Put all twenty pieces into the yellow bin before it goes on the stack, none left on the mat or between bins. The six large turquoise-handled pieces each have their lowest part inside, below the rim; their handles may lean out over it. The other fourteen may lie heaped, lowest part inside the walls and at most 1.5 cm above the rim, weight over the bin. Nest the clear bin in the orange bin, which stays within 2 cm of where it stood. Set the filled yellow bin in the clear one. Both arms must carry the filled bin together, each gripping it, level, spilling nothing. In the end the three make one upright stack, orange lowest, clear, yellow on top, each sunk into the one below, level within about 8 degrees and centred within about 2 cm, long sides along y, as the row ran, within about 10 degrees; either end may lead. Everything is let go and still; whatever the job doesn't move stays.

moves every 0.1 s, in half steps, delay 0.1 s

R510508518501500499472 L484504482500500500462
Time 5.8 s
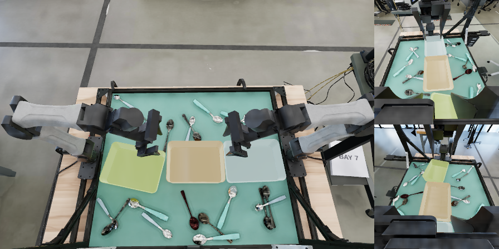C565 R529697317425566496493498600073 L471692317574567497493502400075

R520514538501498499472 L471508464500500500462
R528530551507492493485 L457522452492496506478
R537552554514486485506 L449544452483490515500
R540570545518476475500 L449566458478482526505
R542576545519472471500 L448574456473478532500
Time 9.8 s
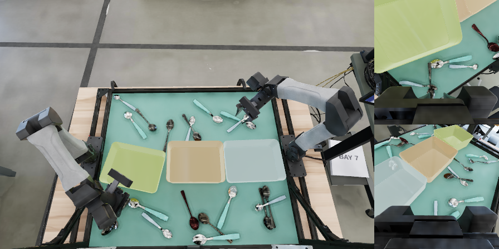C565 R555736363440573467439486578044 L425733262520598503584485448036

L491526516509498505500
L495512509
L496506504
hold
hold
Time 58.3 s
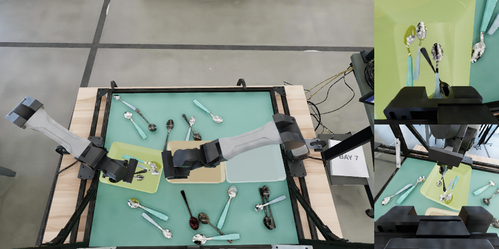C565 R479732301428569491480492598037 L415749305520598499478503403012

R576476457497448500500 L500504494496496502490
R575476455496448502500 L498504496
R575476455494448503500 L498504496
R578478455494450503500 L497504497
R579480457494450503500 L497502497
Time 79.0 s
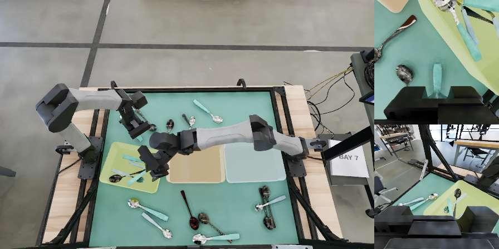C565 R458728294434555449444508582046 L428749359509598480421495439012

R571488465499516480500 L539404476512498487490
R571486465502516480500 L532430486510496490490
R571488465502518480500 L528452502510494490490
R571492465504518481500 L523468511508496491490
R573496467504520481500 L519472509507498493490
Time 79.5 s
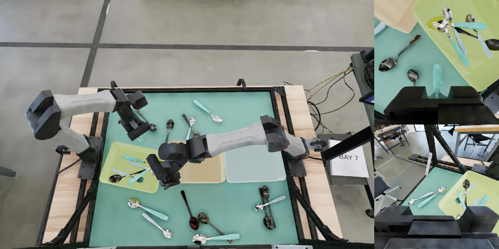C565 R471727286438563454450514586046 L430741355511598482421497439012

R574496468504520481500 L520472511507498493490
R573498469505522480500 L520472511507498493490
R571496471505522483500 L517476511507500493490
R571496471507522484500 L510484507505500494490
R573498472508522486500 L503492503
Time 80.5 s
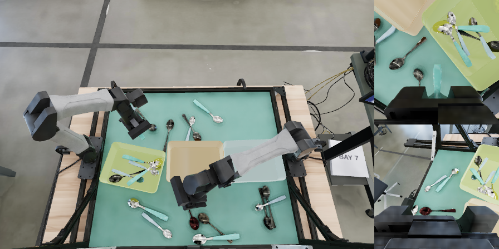C565 R498727269444577469469515594046 L433738356515598485422502438012

R573500478510524495500
R573502478511524497500
R572502479510524498500
R570504481510522501500
R569506482510522501500
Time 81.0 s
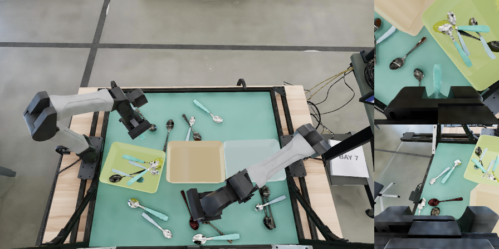C565 R510727261443579477477511597046 L433737356515598485422502438012

R569508482510522504500
R569510482509522505500
R569514482509520505500
R563514483507520507500
R562516484507518510500
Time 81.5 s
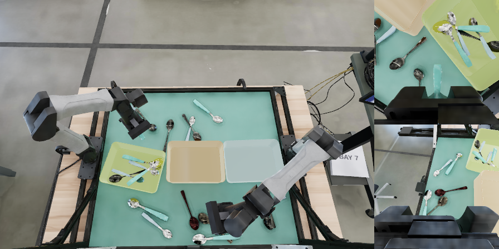C565 R523729254441579486483505598046 L433737356515598485422502438012

R562520484506518511500
R560522483503518511500
R556524484503516511500
R555526486503516511500
R537516496502514510500
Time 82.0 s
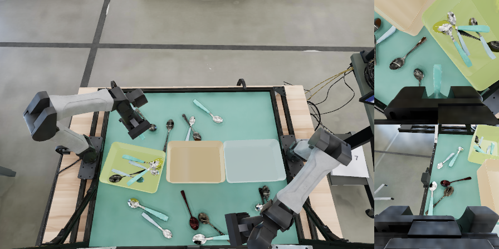C565 R536735246437577491488501599046 L433737356515598485422502438012

R532518498502512507500
R528522499500510506500
R531526499502508504500
R528524502503506503500
R524524504504506501500
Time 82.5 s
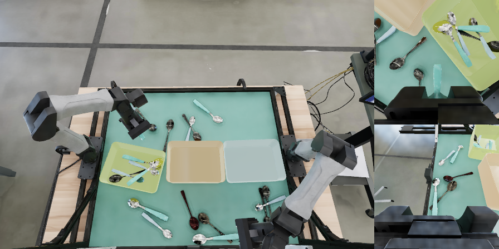C565 R543737242434575493491502600046 L433737356515598485422502438012

R520528505504506501500
R520532505504504501500
R521536506506504500500
R522536509507504498500
R522538509507504498500
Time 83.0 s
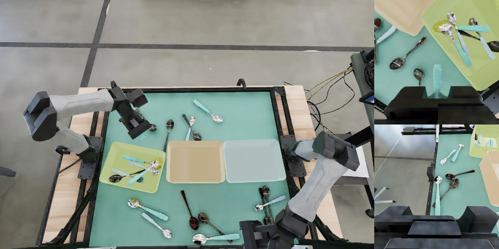C565 R545738240433574492492504600046 L433737356515598485422502438012

R522540509510504498500
R519542512510504498500
R515538514510502498500
R510534518510502498500
R509532517510502498500
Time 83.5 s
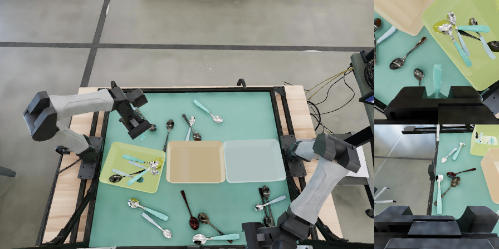C565 R547739239433574492492504600046 L433737356515598485422502438012

R509532517510502498500
R509532517510502498500
R508528515507502498500
R505516510
R500504503
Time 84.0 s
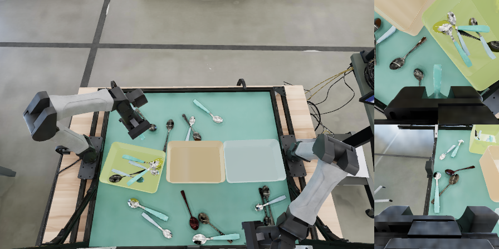C565 R548743242434575496493500600046 L433737356515598485422502438012

hold
hold
R494508495 L505478480500496503490
R487518493 L507456460500492503490
R486522495 L513450457501490499490
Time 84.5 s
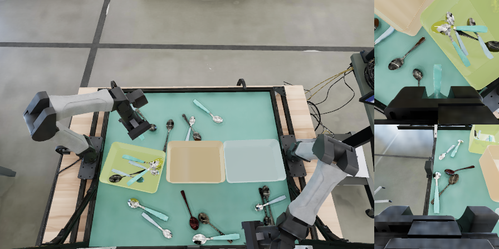C565 R547744240433574495494501600046 L433735353512598485421500439012

R482526499 L514458453503478500490
R477528498 L510470446502470504490
R475532501 L508480436499462507490
R472536507 L508484436500456506490
R475532506 L506490435500450506490
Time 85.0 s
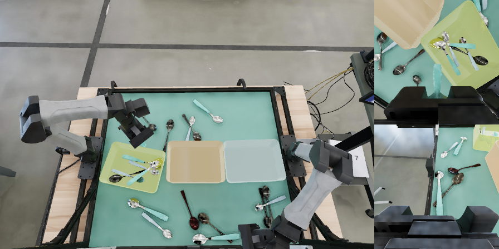C565 R544750238432573495494501600046 L436727341513598488427501431012

R480528506 L506492432502448504490
R486520506503496497500 L508500433500446503490
R489514506 L514506433500444500490
R493510507 L512520437499444499490
R495510509503498494500 L509532440499444499490
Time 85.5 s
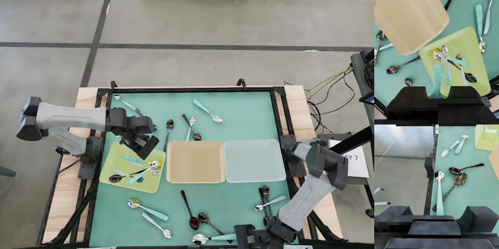C565 R542753238431573495493501600046 L439727327516598492447502416012

R496508510503498494500 L500554450497446503490
R495506509 L485574458495450509490
R495504509 L477584472496456513490
R495504509 L474582481496464513490
R496504507 L474574489498472514490
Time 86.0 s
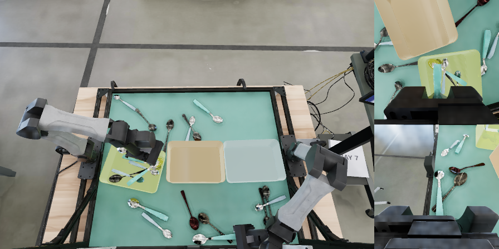C565 R541754239432573495493501600046 L443734319523597494468502405012

R500502503 L474554495499480513490
L476550496499488513490
L477548495499492510490
L477550495500494511490
L473548497500494514490
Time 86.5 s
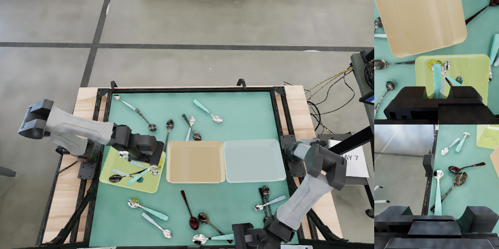C565 R541754239433575495493500600046 L443740318524597495476501403012

L474546498499494513490
L474546498500494511490
L474546498500496511490
L474542498500496511490
L473536499500496514490
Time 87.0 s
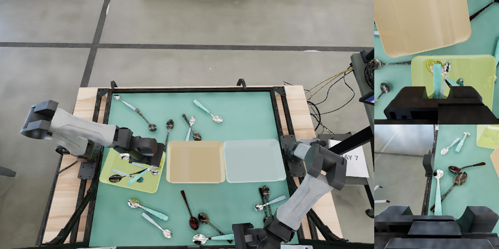C565 R541755239434575495492500600046 L443744317524597496478501403012

L473530499500498511490
L475528501500498511490
L475526501500498511490
L475526501500498511490
L479522499500498508490
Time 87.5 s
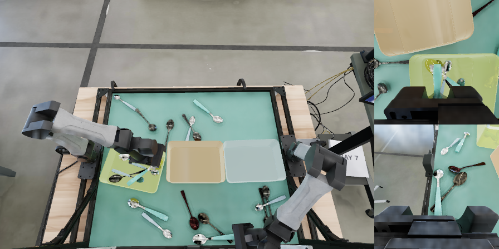C565 R541755239434575495492500600046 L441746317521598496478500402012

L487514499
L496506499
hold
hold
hold
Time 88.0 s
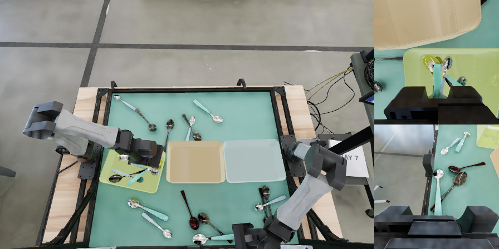C565 R541755239434575495492500600046 L440748317519598496479500402012

R499502499499500501460 L500500500500500500526
R499508499499500501460 L500500500500500500526
R499508499500500500470 L499470507501502501523
R500508503500500500484 L499440513501506501500
R500508503500500500484 L510412518501508496500
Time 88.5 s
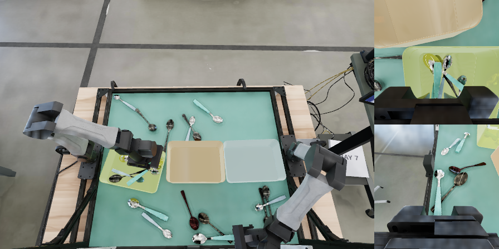C565 R541754239433574495492500600017 L435747318511599497479499402037

R500508503500500500484 L537420513499508483500
R500508503 L539418526499514483500
R500508503 L522418538501520490500
R500508503 L521408545501526490500
R502486521 L527416553501530484500
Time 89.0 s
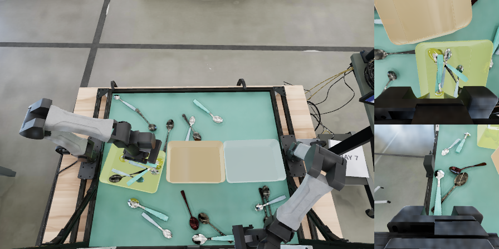C565 R541755239433574494492501600017 L436735322511599497474500403037

R502464535 L527428559500534486500
R503446549 L519452567500536489500
R499428557 L518466569500538489500
R496414548 L515482572500540489500
R497410541494498503490 L513492570500542489500
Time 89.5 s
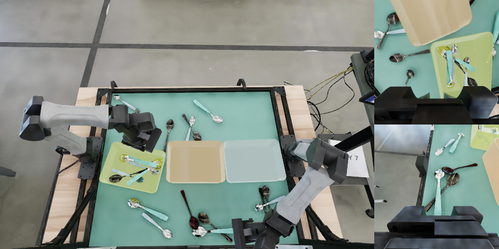C565 R541749247434575497494498600017 L437727336513599497459502409037

R499416545496498504490 L515500572498544490500
R499422548 L515510569498544490500
R501442537 L515516569500542492500
R502460521 L513518568500542489500
R506474511 L508524565500540492500
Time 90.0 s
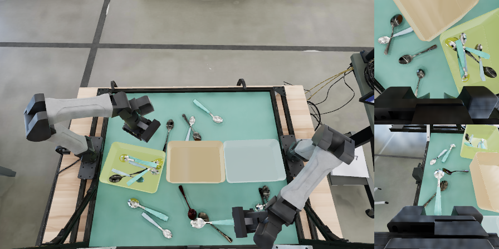C565 R539740253434575497494499600017 L438730350515599495443504418037

R507480510 L503528564500538492500
R507478510 L500534561498536493500
R506476508 L502534559498534493500
R503478506 L502532554498530493500
R500484503 L501528545497526494500
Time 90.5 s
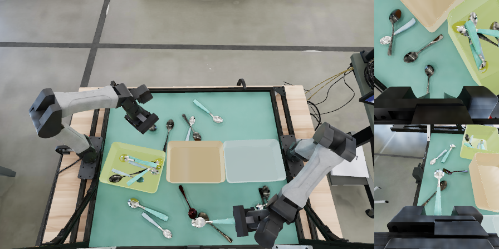C565 R540737254433574495493500600017 L438737365518598493430508429037

R502494504 L501524537497522494500
L505514524497518494500
L506510520498512493500
L506510520497508494500
L505512521498506496500
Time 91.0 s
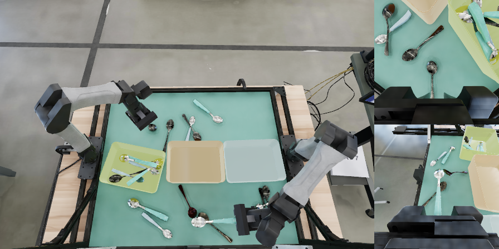C565 R540737254433574495493500600017 L438741370518598491424508435037

L503510520497504497500
L506506520500504494500
L505504521500504494500
L506504522500504494500
L505502518
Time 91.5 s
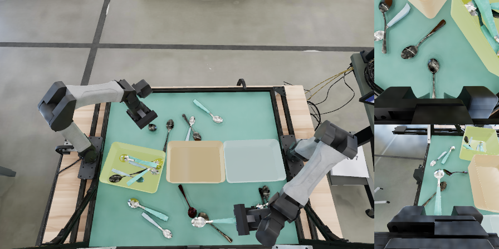C565 R540737254433574495493500600017 L438744372517598491424507436037

L507498513497502494500
L509494511498502493500
L512492511498502493500
L512492511500502494500
L512492511501502493500
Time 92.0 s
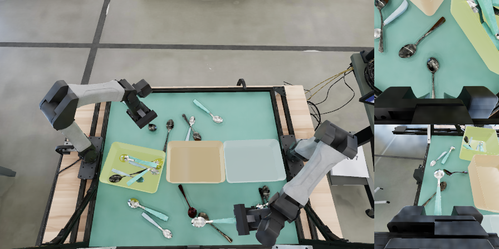C565 R540737254433574495493500600017 L437745373516598490423506436037

L512490511501502493500
L510490510501500493500
L509490508
L504494504
L503496503
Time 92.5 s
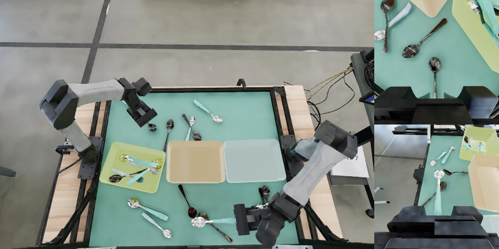C565 R540737254433574495493500600017 L438744374519598489423508436037

hold
hold
R481492512 L496514510500498503500
R463482525 L493530519497496506500
R447478536 L491548519495494509500
R442474533 L489558512490494510500
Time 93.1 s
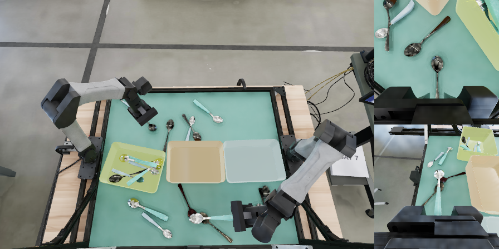C565 R536736260434575498496499600017 L439747377519598489425508435037

R440474523497494500490 L492550503492496509500
R437470517496494502490 L494538500493498507500
R432468513496496502490 L497526497496500504500
R433474516 L498520496
R433484519499498499490 L496514496
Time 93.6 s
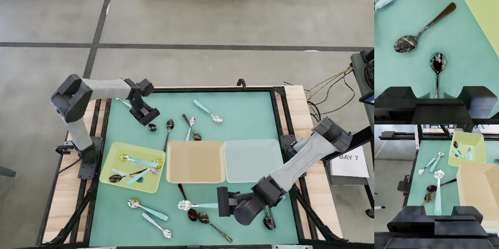C565 R524731269433574499499500600017 L438754378517598487425504434037

R434496520 L494512495
R436506522501498496490 L493512493497500506500
R436508522500498494490 L494512492497500506500
R434506523500498494490 L493512493
R433504522501500496490 L494508495
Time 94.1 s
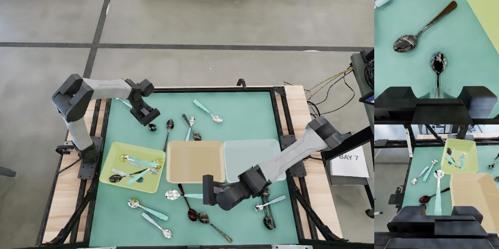C565 R512729277434575502503500600017 L438755378516598486425503434037

R433502522501500496490 L496506496
R431504520500500497490 L496504496
R429504523500500497490 L496502499
R430506525500500497490 L496502499
R430506525500500497490 L496502499
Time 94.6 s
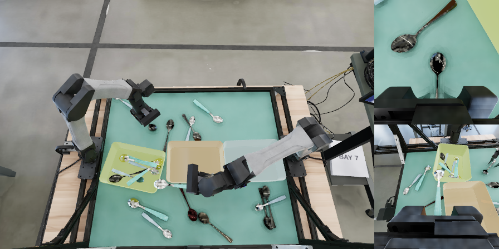C565 R500727286435575505508500600017 L438755377515598486425502434037

R430508525500500497490
R430508525500502497490
R429508526
R430508528500502497490
R429510529
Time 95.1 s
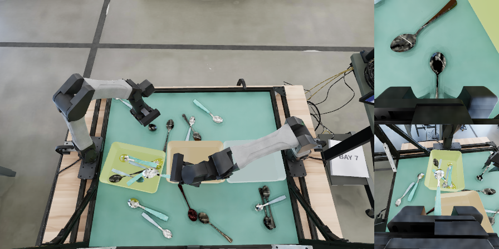C565 R488724294436576509513500599017 L438755378515598486425502434037

R427512528500502497490
R427514528500502497490
R427518528500502500490
R430522528
R432528529500500500490
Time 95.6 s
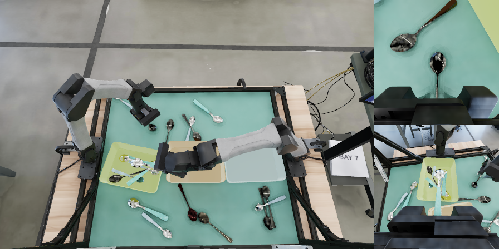C565 R475723303435575512518500598017 L438755378515598486425502433037

R430536530500500497490
R432546529
R433554528500500497490
R441566524
R445574520500500500490
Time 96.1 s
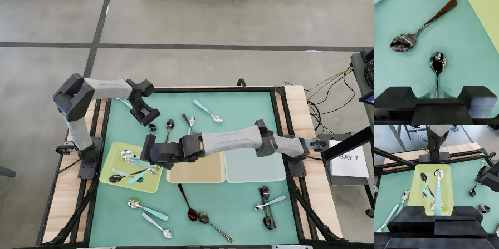C565 R464725310436575514521499598017 L438755378515598486425502433037

R458580513
R468578508
R472570501
R477552498
R480546495
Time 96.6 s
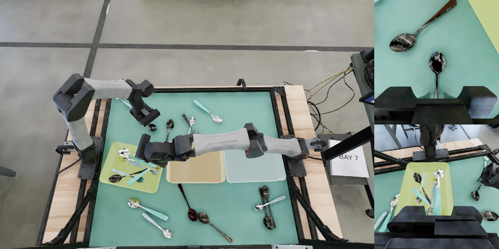C565 R459736314437576516523499597017 L437755377515598486425502433037

R481546493
R484550496
R493562496500496494490
R499570499500496492490
R497570497500496492490
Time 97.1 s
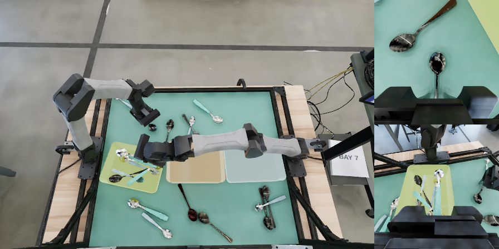C565 R456736315434573515522500597017 L437755377515598486425502433037

R500572497500496492490
R498566496500496492490
R501564496501496490490
R501552496500498492490
R501550496500498492490
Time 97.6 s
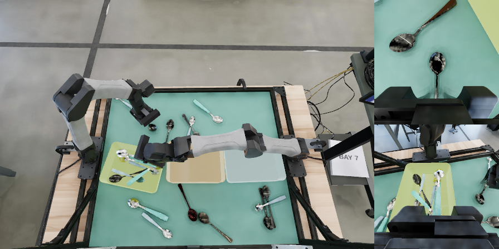C565 R456739315434574515522500598017 L437755377515598486425502433037

R500550494500498492490
R497548494500498494490
R498540496
R498520496
R498506496
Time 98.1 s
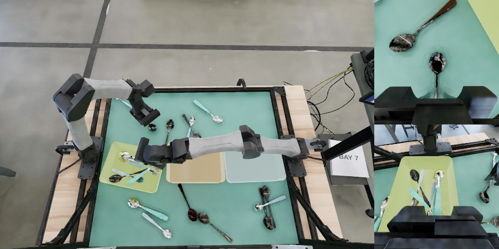C565 R456745315436575515522499598017 L437755377515598486425502433037

R503506497
R503506497
R504504498
hold
hold
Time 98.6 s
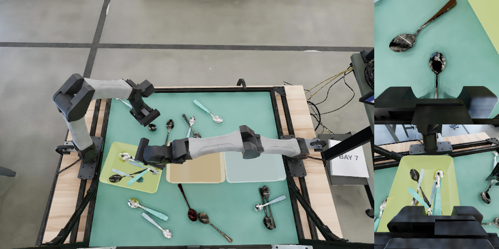C565 R456747315437576515522499598017 L437755377515598486425502433037

R499494499
R499492499
R499494499
R499494499500498500521 L500502500500500500463
R499494499500500500521 L500504500500500500463
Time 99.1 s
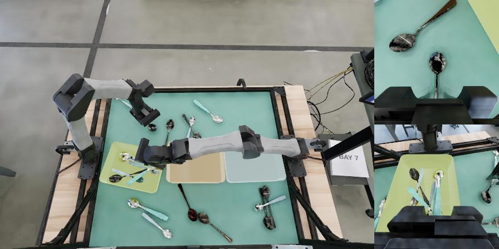C565 R456747315437576515521499598017 L437755377515598486425502433021

R503462497499500507520 L500504500500500500479
R504432496499500516500 L500504500500500500495
R513404495499500518500 L500502500500500500495
R508398497499500518500 L500502500500500500495
R515384492496498516500
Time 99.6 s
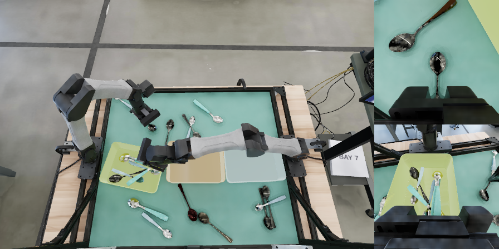C565 R458742315434574515521500598037 L437755377515598486425501433006

R532390486496496507500
R543404483496494502500
R554422477497492500500 L500474494
R563438471496490499500 L497446489
R571456465496488496500 L499424480
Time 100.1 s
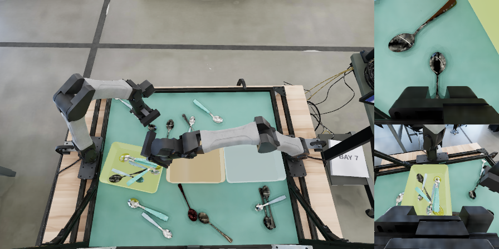C565 R464730314434574513520501598037 L436755376513598484425499434006

R571466465496488496500 L512404484508498491495
R571472465494488495500 L521396487512498487495
R573476467496488493500 L519398482511496486495
R571476468496488493500 L521422495510496487495
R574476468497486492500 L521444506510496487495
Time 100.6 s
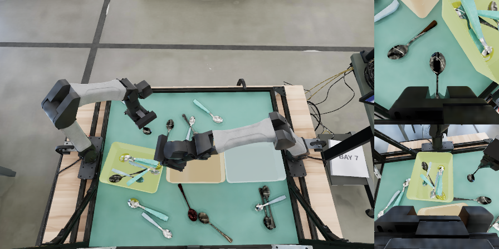C565 R481729309440580506513502599037 L434742367510598482425496434006

R575478469497486489500 L522462515508498488495
R577480468497486489500 L517466514508498488495
R575482469497486489500 L517466514508498488495
R578484469498486487500 L517466514508498488495
R578484469498486487500 L517470514507500490495
